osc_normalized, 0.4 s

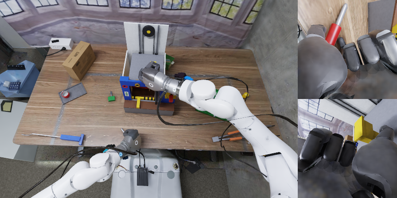R 583 -7 300, 93 1 -37, -6 -98 -18, 63, tips -62 -122 240, -59 -198 240, -21 -141 139, -5 -146 136, 10 -156 126. L 339 104 15, 49 38 -79, 61 -79 0, 38, tips -48 139 229, -48 187 228, -19 147 133, 2 149 132, 19 156 121. Camera 150 12 880, 44 -1 -90, 1 -100 2

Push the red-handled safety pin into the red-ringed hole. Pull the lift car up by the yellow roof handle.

[0.000, 0.005, 0.002, 0.001, 0.011, 0.004, 0.48, 0.039, -0.086, -0.004, 0.040, 0.083, -0.006, 0.000, 0.000, 0.000, 0.000, 0.000, 0.000, 0.000, 0.000, 0.000, 0.000, 0.000, 0.000, 0.000, 0.000, 0.000, 1.00, 0.026, 0.053, -0.019, 0.020, -0.056, -0.017, 0.000, 0.000, 0.000, 0.000, 0.000, 0.000, 0.000, 0.000, 0.000]
